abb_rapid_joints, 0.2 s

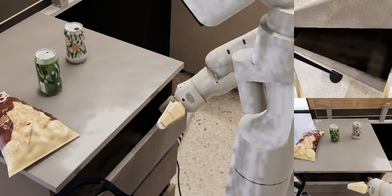R joints -38 6 42 130 85 29 -81, 353 -125 -101, 60 58 -55, 39 -81 -43, 161. Camera -108 744 777, 38 -68 -63, -87 -49 0
MoveAbsJ [-37.6,5.6,42.3,130.0,84.8,28.7,-81.4], vmax, fine, tool0;
g_MoveTo 160.8;

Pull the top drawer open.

MoveAbsJ [-31.9,1.6,37.5,132.9,76.7,31.4,-67.9], vmax, fine, tool0;
